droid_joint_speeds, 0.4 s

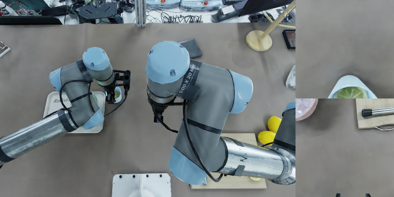R joints 29 -43 116 -122 110 164, 357 -72 265, 0 0 -100, -99 10 0, 40. L joints -36 -132 -84 -94 -115 -332, 496 128 69, 0 0 -100, -100 1 0, 76. Camera 198 -31 823, 34 -1 -94, -2 -100 0

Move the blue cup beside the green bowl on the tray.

[0.00, 0.00, 0.00, 0.00, 0.00, 0.00, 0.54, -0.12, -0.04, -0.37, 0.46, -0.08, 0.10, 0.59]
